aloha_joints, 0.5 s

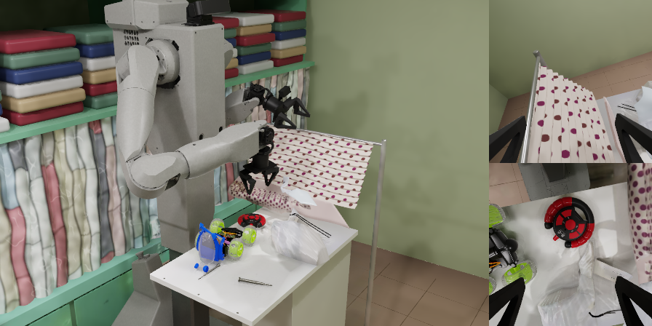R joints -39 -38 67 119 31 4 95, 355 -16 170, -13 9 -99, 24 97 5, 89. L joints -28 -6 0 -152 -40 46 33, 393 212 368, 94 -1 -34, -12 -94 -32, 89. Camera 1270 -1450 882, -53 78 -34, 83 56 0
[-0.491, -0.107, 0.003, -2.659, -0.694, 0.805, 0.569, 0.99, -0.686, -0.662, 1.177, 2.084, 0.536, 0.072, 1.654, 0.99]

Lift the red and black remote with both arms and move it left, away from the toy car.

[-0.491, -0.107, 0.003, -2.659, -0.694, 0.805, 0.569, 0.99, -0.816, -0.597, 1.428, 2.018, 0.673, 0.298, 1.552, 0.99]
